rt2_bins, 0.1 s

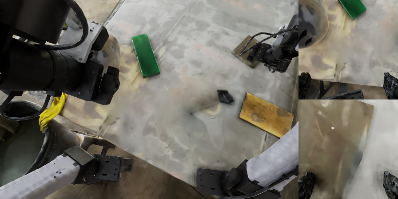R 471 -394 14, 42 -16 -89, -39 -92 -2, 88. L 200 151 270, 41 -10 -91, -25 -97 -1, 93. Camera 53 0 552, 36 9 -93, 11 -99 -6

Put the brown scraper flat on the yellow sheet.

0 126 125 128 128 128 128 17 128 128 128 128 128 128 0
